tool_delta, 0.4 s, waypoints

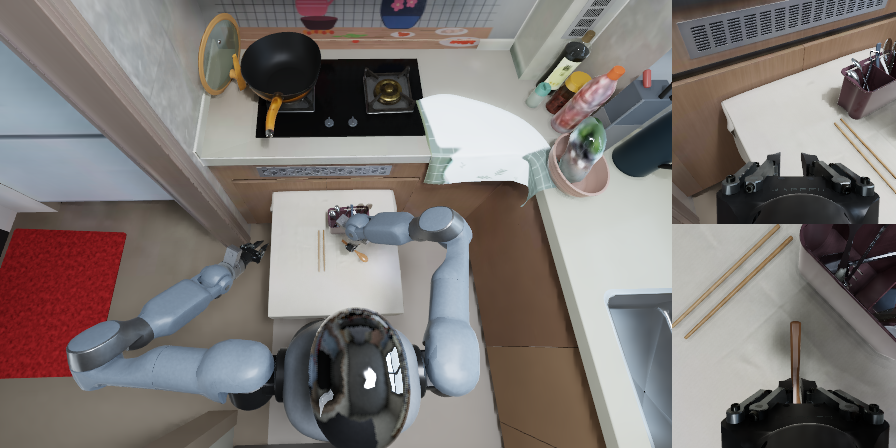R 87 1343 384, 0 100 0, 65 0 76, 9. L -279 1201 366, 33 71 63, 88 0 -47, 23. Camera 1416, 1 94 35, 100 -1 0

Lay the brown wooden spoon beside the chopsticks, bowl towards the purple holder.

R512483500500500449491 L500500500500500500501
